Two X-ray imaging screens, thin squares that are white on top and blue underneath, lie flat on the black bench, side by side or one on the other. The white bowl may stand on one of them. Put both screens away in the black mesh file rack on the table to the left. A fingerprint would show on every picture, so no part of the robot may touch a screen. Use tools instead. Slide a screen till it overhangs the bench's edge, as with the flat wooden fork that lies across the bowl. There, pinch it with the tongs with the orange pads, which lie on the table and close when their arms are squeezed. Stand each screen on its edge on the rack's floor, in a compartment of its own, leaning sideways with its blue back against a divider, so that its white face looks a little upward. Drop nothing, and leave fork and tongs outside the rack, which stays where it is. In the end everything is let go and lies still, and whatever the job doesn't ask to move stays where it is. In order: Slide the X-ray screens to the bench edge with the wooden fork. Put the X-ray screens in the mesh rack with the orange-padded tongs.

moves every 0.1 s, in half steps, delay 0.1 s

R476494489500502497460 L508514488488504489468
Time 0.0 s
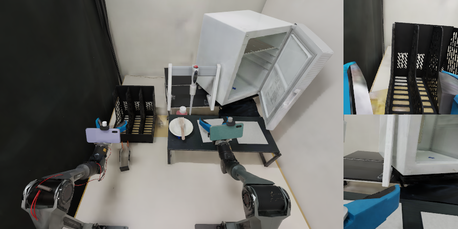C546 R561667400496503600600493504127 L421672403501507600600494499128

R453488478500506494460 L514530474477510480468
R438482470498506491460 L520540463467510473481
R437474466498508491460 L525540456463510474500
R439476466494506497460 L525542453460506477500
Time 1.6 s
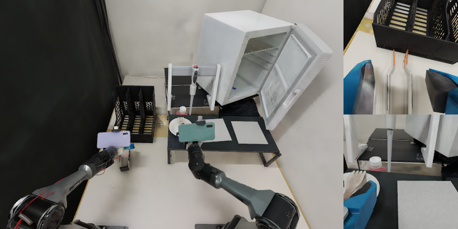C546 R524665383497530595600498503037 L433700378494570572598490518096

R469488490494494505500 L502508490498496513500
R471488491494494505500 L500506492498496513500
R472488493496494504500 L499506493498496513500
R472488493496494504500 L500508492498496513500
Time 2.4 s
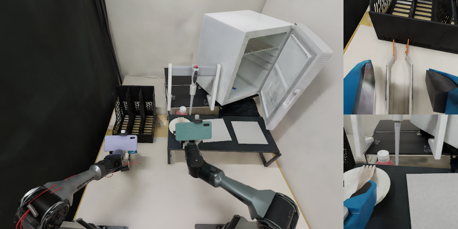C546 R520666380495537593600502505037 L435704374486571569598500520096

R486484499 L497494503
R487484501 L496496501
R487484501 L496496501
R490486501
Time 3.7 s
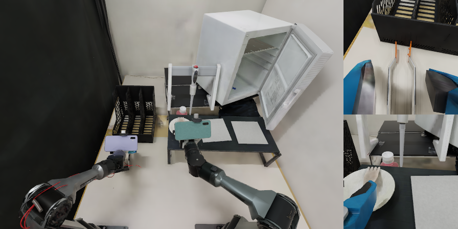C546 R517666381491538592600503508037 L434707376483569570598502521096

R501544513487500498500 L506550497
R502538511490500498500 L503542497
R502530509493500498500 L502530496
R503524506 L500524494
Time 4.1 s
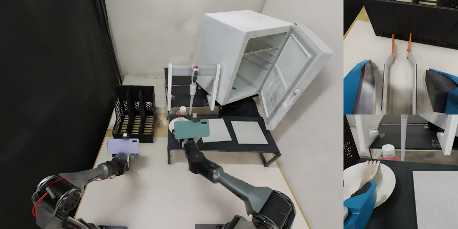C546 R517670382490542590600503509037 L435713377484569571598502520096

R504520504 L500518492
R504516504 L499516490
R506516503 L499514490
R506516503 L498514489
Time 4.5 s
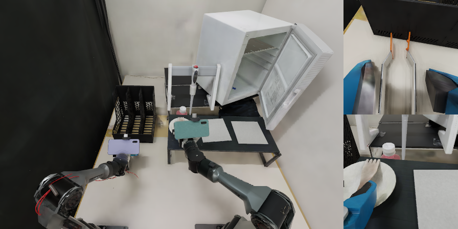C546 R517670382490542590599503510037 L435714377485569571598501520095

R506516503 L498512489
R506512503 L499512490
R504508502497500500463 L499508493496500498460
R503506500497500500463 L497506494497498500460
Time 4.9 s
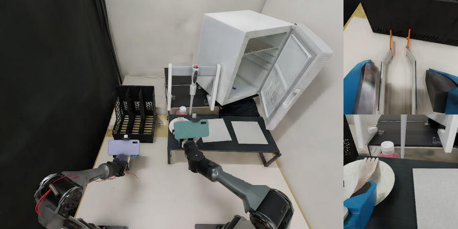C546 R517672383491543590600503509021 L435715376486570570598501519081

R500504500499500499480 L497504497497498500460
R499504499500500500488 L497502497500498500460
R499502499500500500488 L499500499500500500460
R499504499500500500488 L499500499500500500466
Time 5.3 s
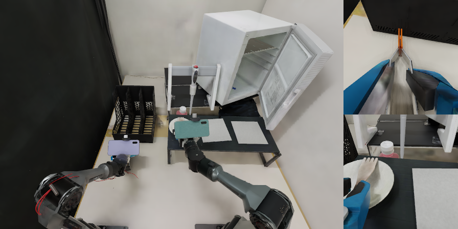C546 R518672383491543590600503509013 L435715376485570570598501520035

L499500499500500500466
L499500499500500500466
R499490499503500500490 L499484493
R500476497506500500490 L499468487
